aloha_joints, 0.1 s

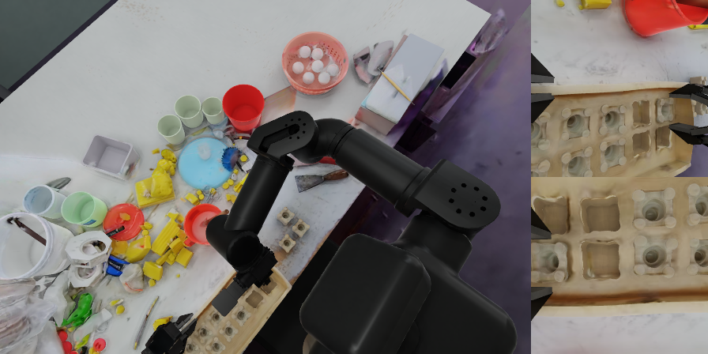R joints -81 -5 105 -103 -121 68 -47, 220 56 87, 1 3 -100, 100 -8 1, 46. L joints 23 60 1 -112 5 2 -69, 276 269 85, -5 -64 -77, -100 7 0, 10. Camera 185 52 1071, 18 -23 -96, -78 -62 0
[0.395, 1.055, 0.016, -1.954, 0.095, 0.042, -1.211, 0.09, -1.409, -0.087, 1.829, -1.792, -2.107, 1.195, -0.821, 0.43]

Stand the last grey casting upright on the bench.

[0.395, 1.055, 0.016, -1.954, 0.095, 0.042, -1.211, 0.00, -1.405, -0.084, 1.831, -1.786, -2.101, 1.199, -0.816, 0.42]
